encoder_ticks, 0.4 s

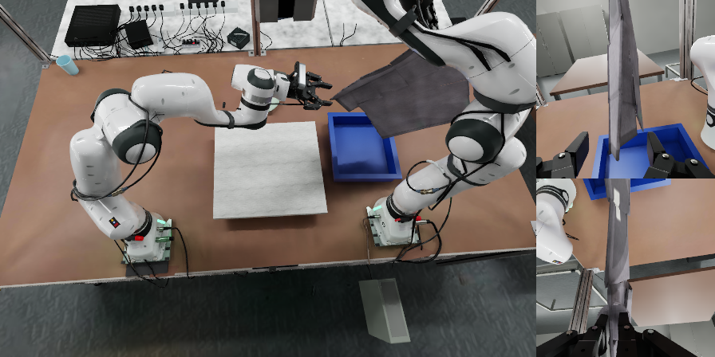R joints 25 -7 15 -74 -40 36 -62, 306 -452 667, -16 -67 -72, 97 -23 0, 12. L joints -50 25 -13 -93 -99 151 126, 357 -240 380, -7 -96 -28, -98 12 -16, 64. Camera -286 29 1193, 38 -2 -93, -7 -100 0
2329,1964,2223,1207,1588,2460,1338,12,1475,2329,1897,991,924,3769,3479,64

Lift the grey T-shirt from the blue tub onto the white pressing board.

2329,1964,2223,1207,1588,2460,1338,0,1457,2368,1896,1040,931,3792,3487,64
